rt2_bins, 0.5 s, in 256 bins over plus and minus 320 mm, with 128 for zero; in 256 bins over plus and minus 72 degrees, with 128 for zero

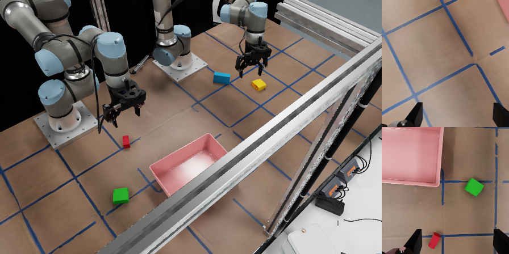R 472 -256 358, 9 -6 -99, 0 -100 6, 88. L 518 374 249, 20 -14 -97, -47 -88 3, 88. Camera 1143 -543 1172, -48 42 -77, 65 76 1

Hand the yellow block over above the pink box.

0 128 128 128 128 128 128 0 116 174 98 114 112 79 0
